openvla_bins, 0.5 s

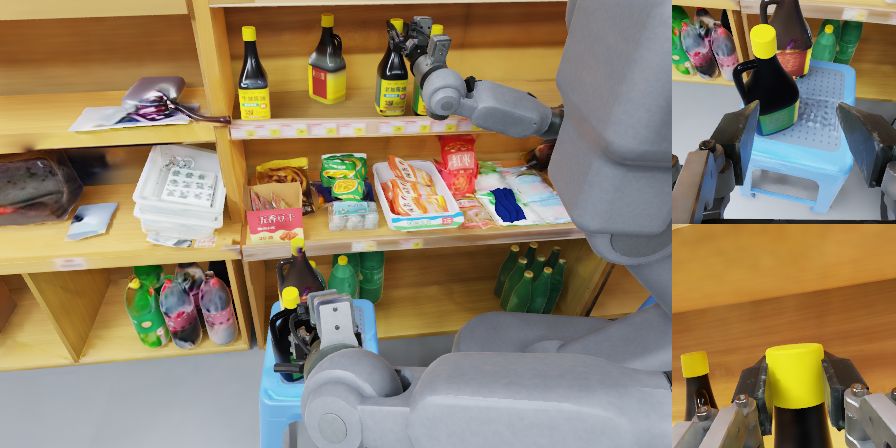R 151 -521 1147, -31 -77 55, 95 -20 25, 31. L -25 166 709, -15 -1 99, 98 -12 14, 51. Camera 870, -1 -79 -61

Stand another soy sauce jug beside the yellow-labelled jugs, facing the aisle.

130 135 133 127 127 127 151 128 128 128 128 128 128 151
